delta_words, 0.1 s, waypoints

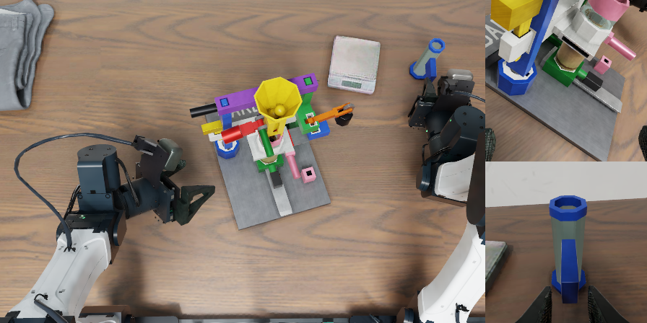R 384 848 458, 9 25 96, 100 0 -9, 24. L -87 806 248, 77 46 44, 63 -41 -66, 90. Camera 925, 0 95 33, 100 0 0

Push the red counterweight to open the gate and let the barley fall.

R left 10 up 2 near 9 tipaway 0 open 1 L right 3 up 1 away 1 tipaway 2 tipleft 1 close 39
